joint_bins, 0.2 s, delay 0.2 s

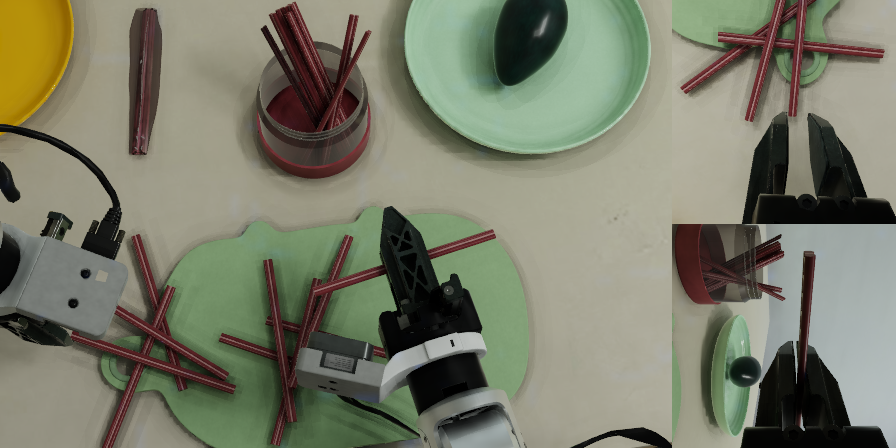R joints -32 -45 84 -36 -37 74 -19, 304 -47 106, 96 29 0, 0 1 100, 2. L joints -87 74 -107 2 -30 -3 -62, 250 183 51, -10 -28 -95, -95 31 1, 14. Camera 26 -20 833, 36 2 -93, 0 -100 -2

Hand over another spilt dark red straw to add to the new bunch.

128 128 128 128 128 128 128 0 136 120 127 134 131 125 135 60
